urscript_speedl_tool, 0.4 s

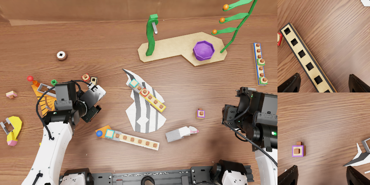R 331 713 188, 6 87 49, 99 0 -13, 57. L -185 779 244, 20 85 48, 74 19 -65, 57. Camera 888, 0 94 34, 100 0 0

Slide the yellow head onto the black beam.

speedl(in_tool([0.000, 0.000, 0.000, 0.00, 0.00, 0.00]), a=5) # right
rq_move(100) # right
speedl(in_tool([0.022, -0.077, 0.030, 0.27, 0.21, -0.59]), a=5) # left
rq_move(100) # left
